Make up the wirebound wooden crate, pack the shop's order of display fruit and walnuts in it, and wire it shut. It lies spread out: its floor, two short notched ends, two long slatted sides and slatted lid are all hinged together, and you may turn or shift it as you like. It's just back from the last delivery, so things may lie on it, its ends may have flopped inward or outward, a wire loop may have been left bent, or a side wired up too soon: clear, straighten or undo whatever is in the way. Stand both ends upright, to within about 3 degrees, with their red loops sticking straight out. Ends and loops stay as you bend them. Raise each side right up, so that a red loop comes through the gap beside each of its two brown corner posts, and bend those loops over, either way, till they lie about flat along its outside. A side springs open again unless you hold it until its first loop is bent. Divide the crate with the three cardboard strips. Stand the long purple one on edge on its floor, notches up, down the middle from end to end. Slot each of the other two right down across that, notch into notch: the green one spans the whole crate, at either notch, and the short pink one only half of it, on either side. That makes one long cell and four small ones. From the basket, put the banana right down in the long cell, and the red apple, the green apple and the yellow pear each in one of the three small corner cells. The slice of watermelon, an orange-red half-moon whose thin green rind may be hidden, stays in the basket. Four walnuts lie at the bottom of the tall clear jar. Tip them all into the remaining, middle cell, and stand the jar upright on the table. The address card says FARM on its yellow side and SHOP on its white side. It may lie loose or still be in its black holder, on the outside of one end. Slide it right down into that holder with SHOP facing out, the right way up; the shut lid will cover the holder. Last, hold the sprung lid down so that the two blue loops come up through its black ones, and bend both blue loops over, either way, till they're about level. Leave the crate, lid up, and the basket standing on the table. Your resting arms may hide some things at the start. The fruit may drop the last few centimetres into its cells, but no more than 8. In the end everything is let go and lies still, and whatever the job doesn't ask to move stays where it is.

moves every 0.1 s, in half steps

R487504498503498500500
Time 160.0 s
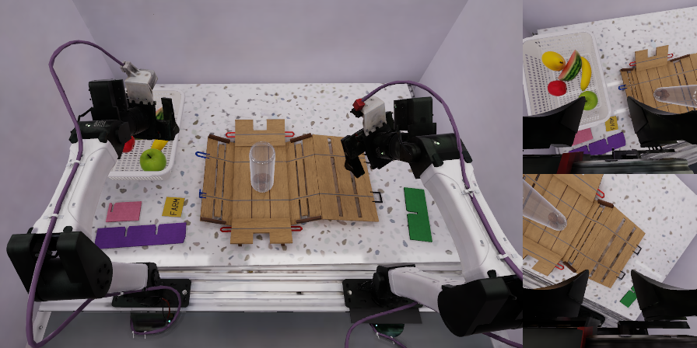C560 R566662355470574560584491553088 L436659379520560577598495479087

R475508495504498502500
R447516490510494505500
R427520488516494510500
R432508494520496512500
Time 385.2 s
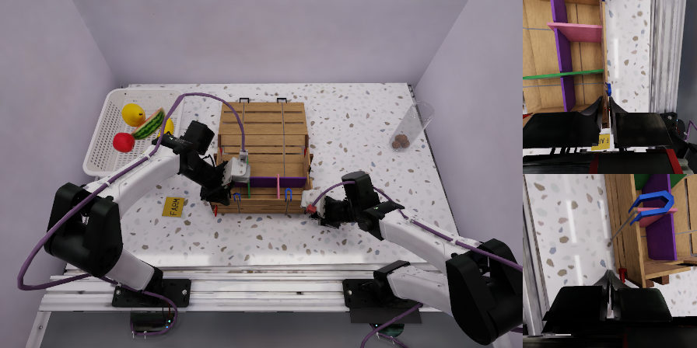C560 R538705331427564524514480597000 L482691338566574489497487401012

R517460470494512502500 L495504497
R520466470491512502500 L495506497
R515482474487508500500 L496504498
R509490479489506499500 L495504497
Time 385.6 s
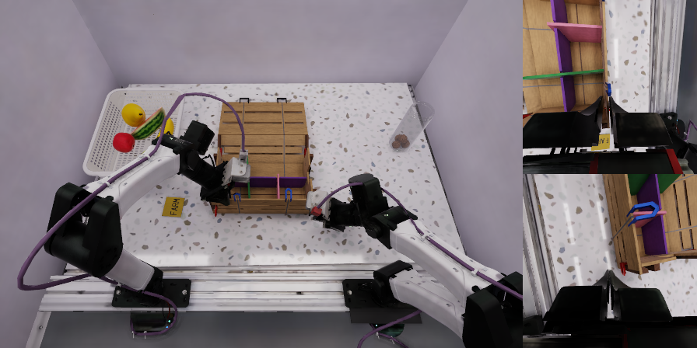C560 R540701328428564526517480596000 L482691338566574489497487401012

R505492488490504501500 L495506497
R503490495494504502500 L495506497
R500486500 L495506497
R498484501 L495506497
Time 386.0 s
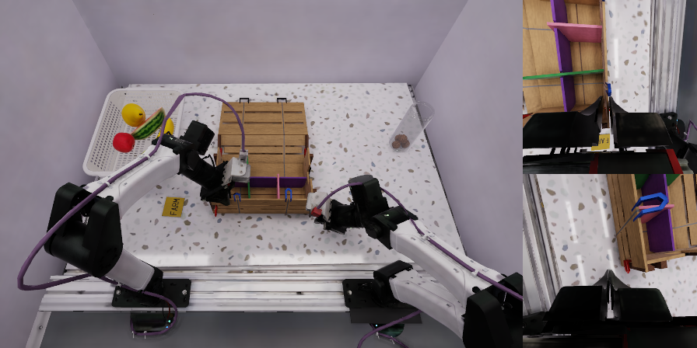C560 R541702326429566525518483597000 L482691338566574489497487401012

R498482501 L495504497
R498482501 L496504498
R498482501 L496506498
R497484503 L496504498
R497484503 L496504498
R498484504 L496504498
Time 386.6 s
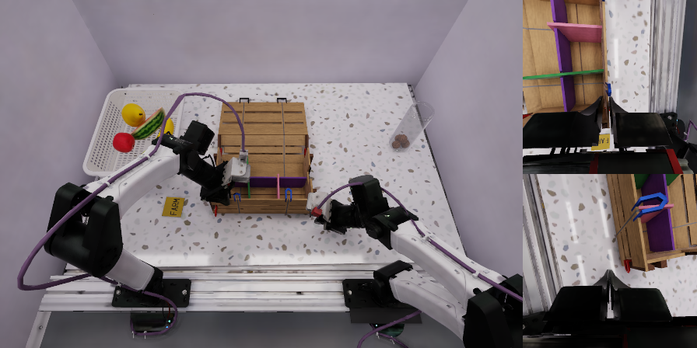C560 R541702326429565525518483597000 L482691338566574489497487401012

R498484504 L495504497
R498484504 L494504500
R497484505 L494504500
R495484504 L496504498
R495484504 L496504498
R497484505 L496504498
R497484505 L496504498
R497484505 L496504498
R495484504 L494504500
R495484504 L494504500
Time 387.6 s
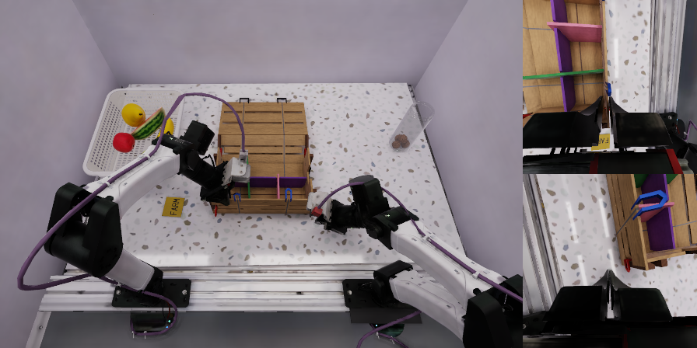C560 R541702326429566525519483597000 L482691338566575489497487401012

R495484504 L496504498
R495484504 L496504498
R495486504 L496504498
R494486505 L496504498
R494486505 L496504498
R494484505 L496504498500500503521
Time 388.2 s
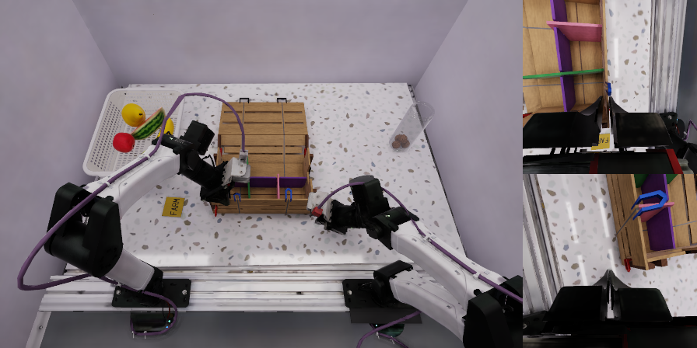C560 R541702326429566525519484597000 L481691338565575489497488401015

R494484505 L499502498501500502521
R494484505 L502500499506498500516
R494486505 L506496498509498498500
R494486505 L506488498513498497500
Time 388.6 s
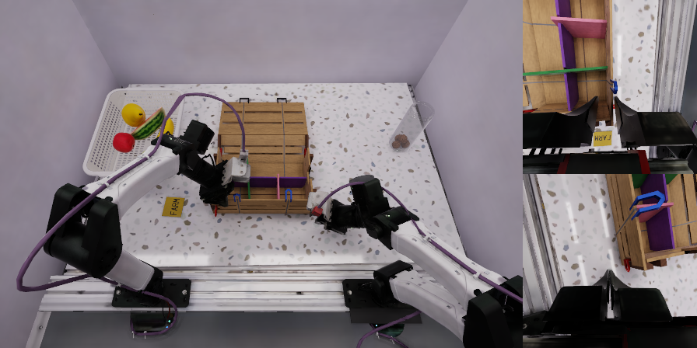C560 R541701326429566525519484597000 L481691340563577493499492400033

R495486504 L506480492513498497500
R495488504 L507470486509498495500
R495488504 L506464485
R495490504 L504458483499498498500
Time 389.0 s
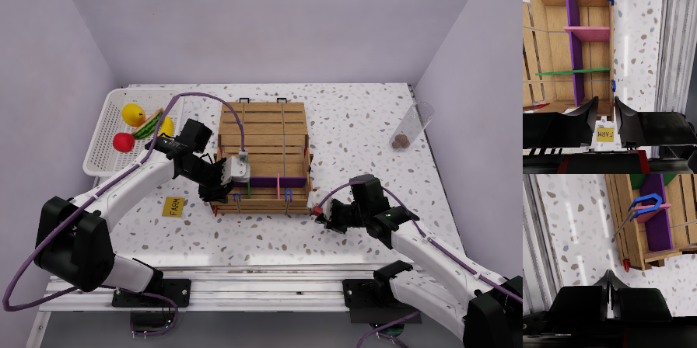C560 R541701326429565525519483597000 L481687340564577500500499400033

R497490503 L504452483
R497492503 L504450483494492505500
R497492503 L502456477492488509500
R496490501 L498474473491476518500
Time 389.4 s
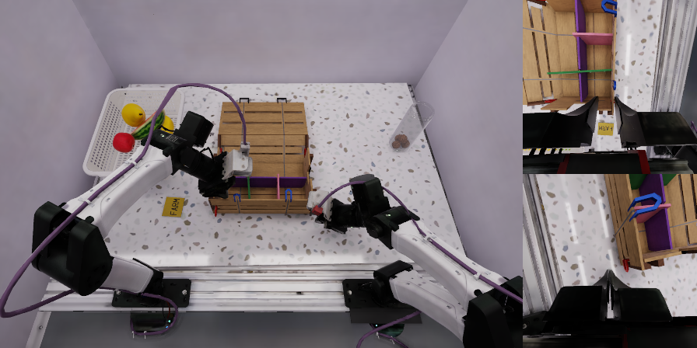C560 R541701326429565526519483597000 L482680340561579503503501400033

R496490501 L495486470489468525500
R496492501 L492494472492458528500
R496492501 L489496478495450528500
R496478501 L487498482499444527500
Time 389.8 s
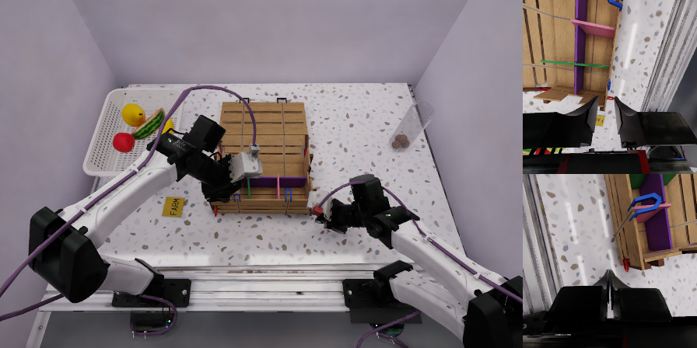C560 R541701326429565525519483597000 L482680337549587510519501402033

R496464501 L486498486504442523500
R493438504497498503500 L487500488507440518467
R490418506493496504500 L485502489510438515467
R484412509480492501500 L487506490513438510477
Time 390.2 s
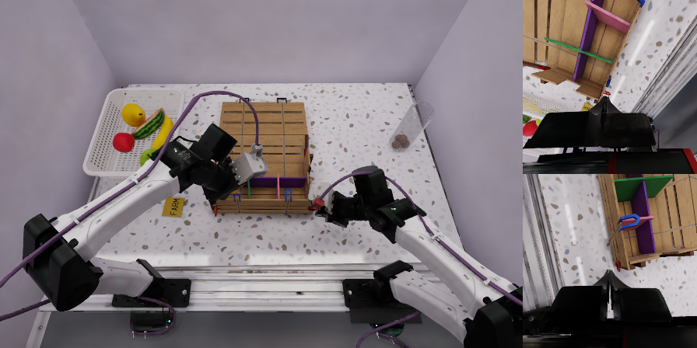C560 R540691329428564527519482596000 L480678335536590525542509409000

R480416507467488501500 L488510492516438507500
R483452496466488500500 L489510496514452504500
R481466493459486501500 L492508499517452499500
R475470489453482503500 L493506501520450496500
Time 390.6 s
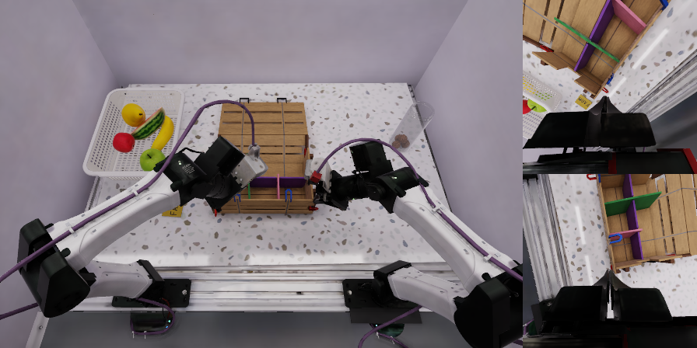C560 R537681333428567516517495598000 L479679333525589538560516421000

R464464504444480505540 L493508498525446492500
R459462514441480508540 L495504497528444487500
R461472507438482510536 L494504500531442481500
R462476501436484514505 L493502501533442480500
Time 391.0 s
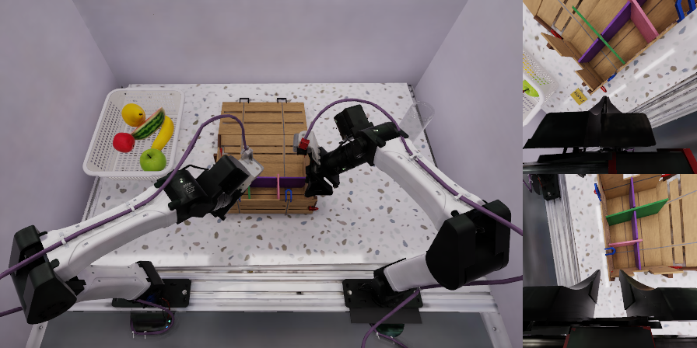C560 R531675340427568495511520597040 L479680331518583553576523439000

R462482498435486516500 L495502504535444476500
R460486499435488519500 L494502505535446473500
R460492499435492519500 L492514506534450472500
R460496499436494520500 L494524508534454472500
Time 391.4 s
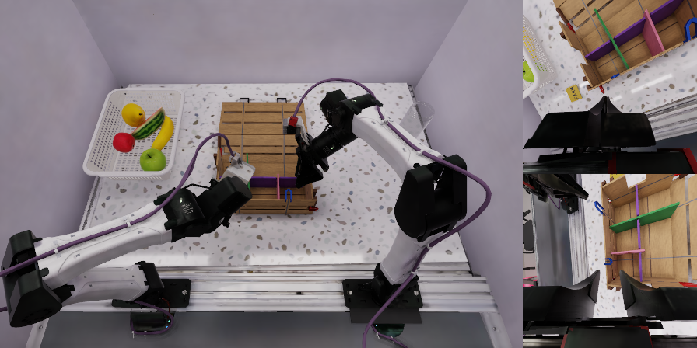C560 R525676346424560475506545589041 L478681330513573567588522459000

R466496494443498519500 L495548510526462475500
R471496493450498518500 L498566510522470479500
R480490488463500515500 L500572513517478483500
R485484489475500513500 L503564513512486487500
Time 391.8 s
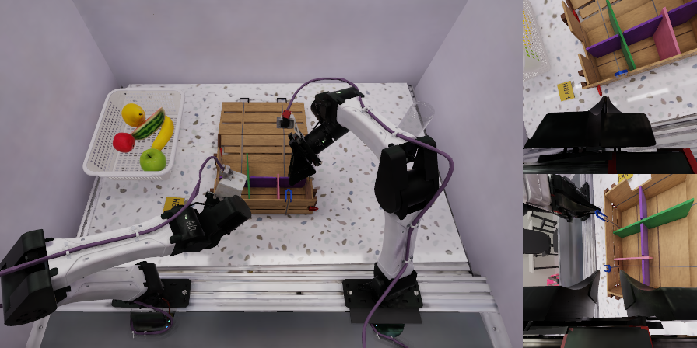C560 R521678347422551463504562579041 L476691330508567574594519471000

R491484486481500511500 L509554514511490488500
R494484487486500509500 L509534511508494491500
R494488490489500509500 L505532509508494494500
R494492490489500509500 L501530507506496495500
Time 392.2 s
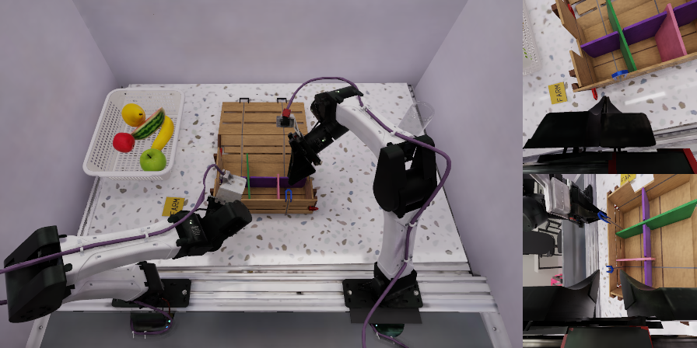C560 R521677347422550462503564577041 L478696331510565575595517473000

R495492491489500509500 L497534505506496498500
R495492491489500509500 L493536504
R495494491491500508500 L495524504
R495494491491500508500 L495524504
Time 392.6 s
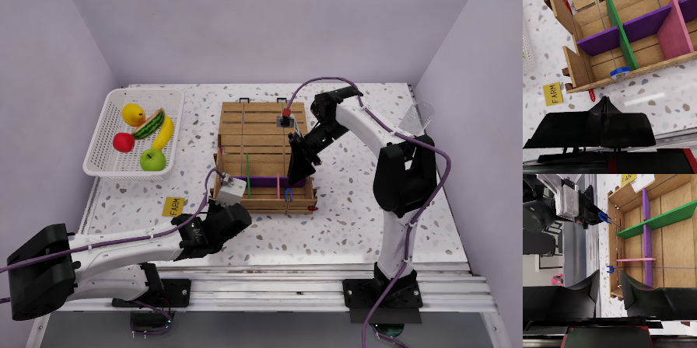C560 R521677346422549462503564577041 L478699331510565576595516474000

R495494491491500508500 L494524505
R495494491491500508500 L490530503
R495494491491500508500 L488526502
R495494491491500508500 L491522502
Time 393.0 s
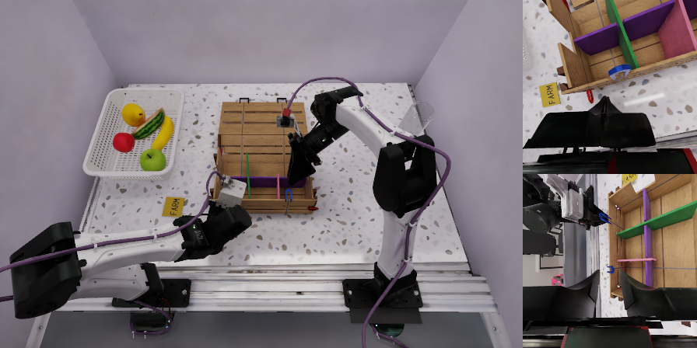C560 R520676346421548461502564576041 L478701331511564576595515474000

R496494493492500506500 L491518502
R498496494493500504500 L491516502
R500498497 L487516500
L487514500
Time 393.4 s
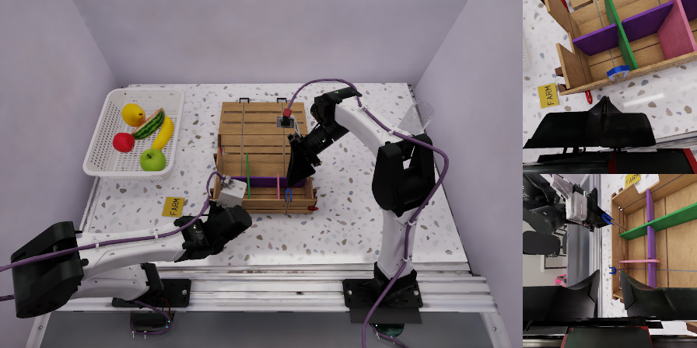C560 R520676345421546460501567574041 L478702331511564576595515474000

L487514500
L487514500
L487514500
L488512502
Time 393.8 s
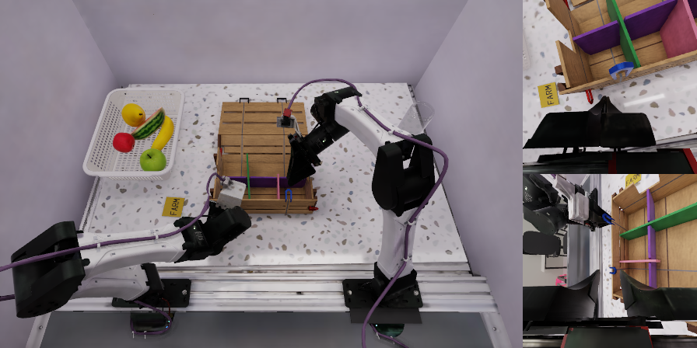C560 R520676345420545460501567574041 L477703331510564576595516474000

L493506501
hold
hold
hold
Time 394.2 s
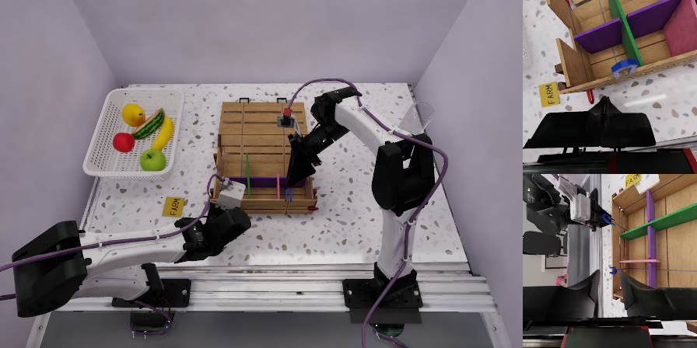C560 R520676345420545460501567574041 L477703331509563577595517475000

hold
L497500503
L494500502
L490498506
L485496507500502500500
L479494512500508500500
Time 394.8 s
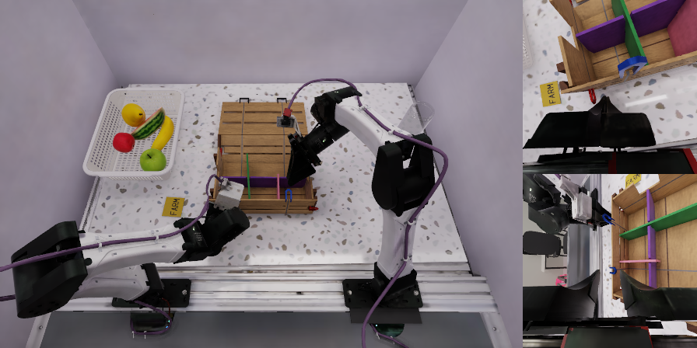C560 R520676345420545460501567574041 L475704332508563577595518476000

L478492514500514500500
L480494514499526498500
L485494510499536498500
L486496512500544503500
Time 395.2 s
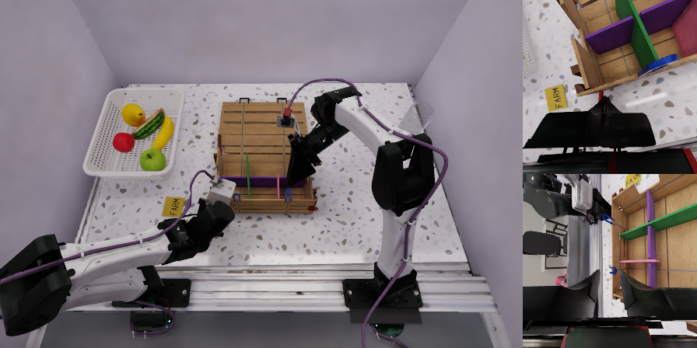C560 R520676345420545460501567574041 L471703333515563576594515468000

L492496509501552504500
L495498510501558507500
L496500508501560507500
L501500507504562507500
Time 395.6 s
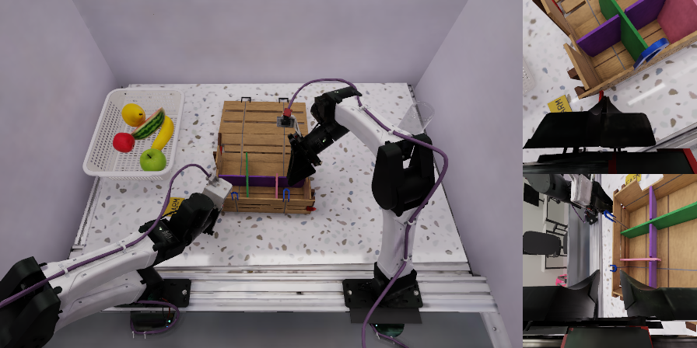C560 R520676345420545460501567574041 L469703335532564570585514449000

L505500503504564507500
L510500502504566505500
L514496501505566503500
L516494500506566500500
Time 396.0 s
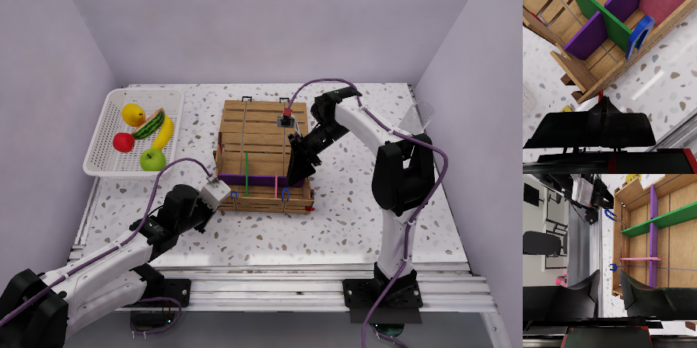C560 R520676345420545460501567574041 L468704336547565560569515430000

L518494500506568500500
L520492499507568499500
L524486501506570498500
L528476502509570495500
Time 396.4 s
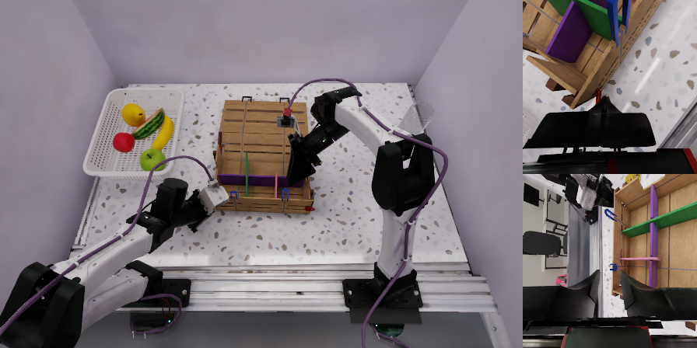C560 R520676345420545460501567574041 L467708336557568546550515415000

L531472503509570492500
L530472501509568489500
L528472500509566489500
L528474502508558488500
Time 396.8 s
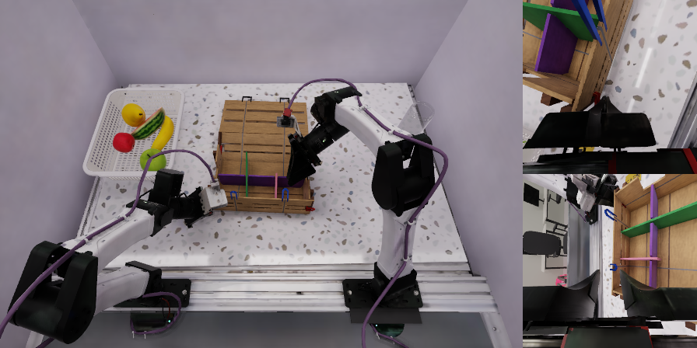C560 R520676345420545460501567574041 L467708336566569529527515405000

L528476505510550487500
L528480508508538485500
L527482514508528485500
L524482516507520486500
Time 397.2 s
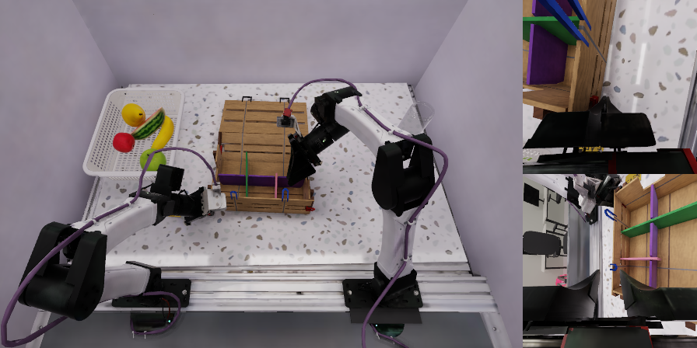C560 R520676345420545460501567574041 L468710336569569520513515402000

L524478519507516486500
L522474520508512485500
L520470520508510485500
L520470517508508485500
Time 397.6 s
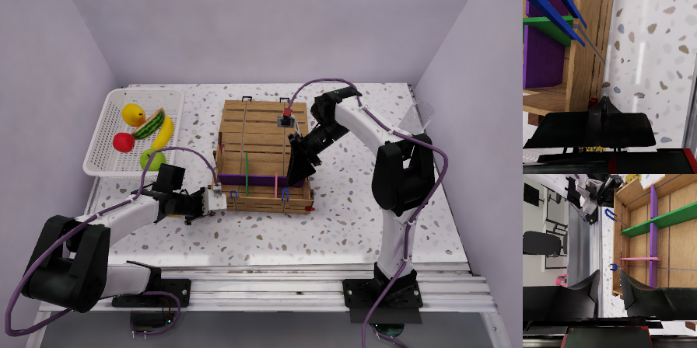C560 R520676345420545460501567574041 L468711336570569518511515402000

L520470514507508486500
L519470507507508486500
L519470497507508486500
L518468485507506486500
L515466471507506486500
L507458462504502486500
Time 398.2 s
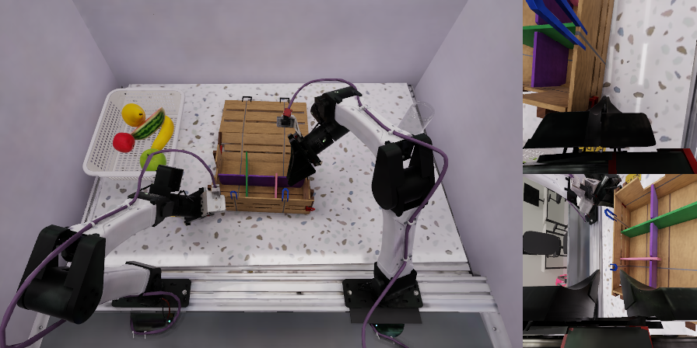C560 R520676345420545460501567574041 L468708336571567522511520403000

L501456457500498487500
L495456457494496490500
L492460457489496491500
L492474462484496493500
